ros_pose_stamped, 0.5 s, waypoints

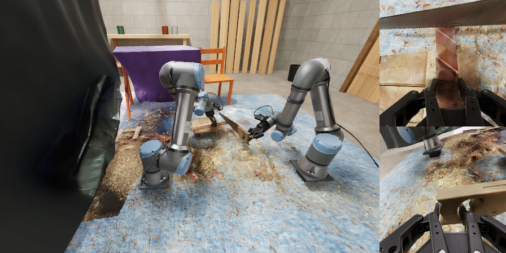R 247 -159 124, -31 82 -47, 94 19 -28, 39. L 508 28 90, 12 -40 -91, -97 -22 -3, 42. Camera -596 306 780, 84 -5 -54, -6 -100 0
right_pose: {position: {x: 0.2474, y: -0.1590, z: 0.1237}, orientation: {x: -0.597, y: -0.617, z: -0.220, w: 0.463}}
right_gripper: {position: 0.0387}
left_pose: {position: {x: 0.5076, y: 0.0284, z: 0.0899}, orientation: {x: 0.762, y: -0.612, z: 0.174, w: 0.121}}
left_gripper: {position: 0.0425}

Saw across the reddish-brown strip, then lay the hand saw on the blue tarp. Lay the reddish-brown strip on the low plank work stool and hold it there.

right_pose: {position: {x: 0.2810, y: -0.1507, z: 0.1248}, orientation: {x: -0.596, y: -0.618, z: -0.223, w: 0.462}}
right_gripper: {position: 0.0002}
left_pose: {position: {x: 0.5074, y: 0.0282, z: 0.0899}, orientation: {x: 0.762, y: -0.612, z: 0.174, w: 0.121}}
left_gripper: {position: 0.0017}
